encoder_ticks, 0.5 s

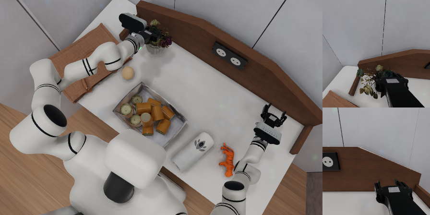R joints 42 116 -6 1 -66 -41 12, 585 -296 106, 97 0 -25, 1 -100 5, 62. L joints -24 -88 112 90 -10 -49 -55, 541 326 196, 80 10 -59, 13 -99 0, 48. Camera 76 -66 1118, 22 17 -96, 59 -81 -1
2528,3370,1981,2055,1296,1580,2185,62,1775,1048,3320,3068,1940,1492,1418,48

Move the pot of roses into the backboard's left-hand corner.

2528,3370,1981,2055,1296,1580,2185,62,1787,1041,3260,2986,1949,1537,1433,5
